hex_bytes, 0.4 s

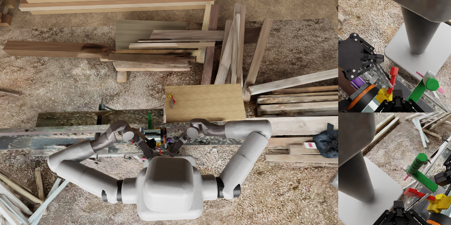R -21 1163 126, -57 71 -41, -67 -11 73, 0. L -100 1132 150, 46 85 -26, -74 21 -64, 0. Camera 1349, -1 95 32, 100 1 0

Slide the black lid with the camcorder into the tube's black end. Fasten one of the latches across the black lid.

72E8CB7608017FF7FFFFF8CC6C592D80C7DC7FDFFF
